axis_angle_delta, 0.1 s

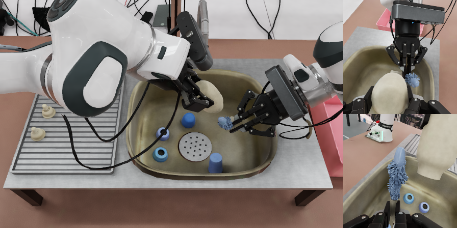R 378 -144 259, -19 79 -58, 88 40 26, 12. L 393 -60 374, 17 -62 -77, -97 -25 -1, 55. Camera -1 7 873, 56 1 -83, 2 -100 0

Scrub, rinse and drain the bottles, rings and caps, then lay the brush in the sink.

right position: -0.4 1.1 2.2; rotation: 0.63 -0.78 -0.01 1.0; gripper: 0.0
left position: 0.3 -0.6 0.2; rotation: -0.61 0.10 -0.78 2.3; gripper: 1.5
